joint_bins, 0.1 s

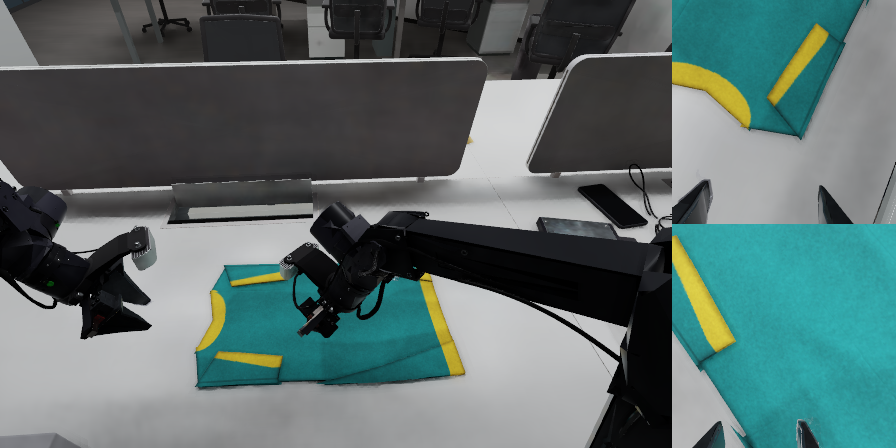R joints 44 102 78 -42 -11 -3, 284 5 102, 11 42 -90, 76 -62 -20, 36. L joints 12 87 75 -79 32 76, 272 264 167, 5 -51 -86, -90 -40 19, 55. Camera -35 -5 621, 72 -4 -69, -6 -100 0

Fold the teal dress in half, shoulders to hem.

134 131 131 132 135 139 108 134 126 128 127 129 130 161
